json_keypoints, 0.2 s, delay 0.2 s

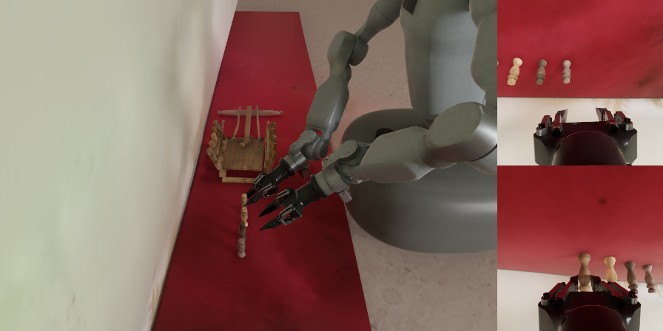R 527 46 46, 76 45 -48, -51 86 0, 20. L 470 265 169, 78 7 -62, -10 100 -1, 49. Camera 485 1060 920, 2 -81 -58, -100 -3 0
{"right": {"points": [436.1, -7.2, 103.2, 537.2, 29.0, 46.1, 517.0, 63.5, 46.1]}, "left": {"points": [375.6, 256.1, 242.8, 466.2, 299.2, 168.5, 473.0, 230.3, 169.0]}}

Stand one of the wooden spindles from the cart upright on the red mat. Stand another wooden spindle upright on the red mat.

{"right": {"points": [436.8, -6.7, 97.2, 533.0, 37.8, 40.0, 522.6, 55.5, 40.0]}, "left": {"points": [375.6, 256.3, 242.9, 466.2, 299.8, 168.6, 473.0, 230.2, 169.1]}}
